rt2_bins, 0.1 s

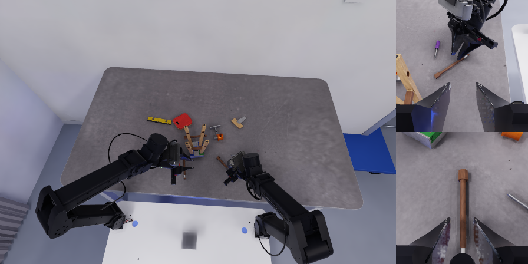R 253 -171 39, 48 44 -76, 67 -75 -1, 24. L 204 3 183, 14 -82 -56, -99 -8 -13, 28. Camera -108 -41 973, 50 3 -86, 5 -100 0

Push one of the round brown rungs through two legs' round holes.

0 128 128 128 128 128 128 191 128 128 128 128 128 128 173
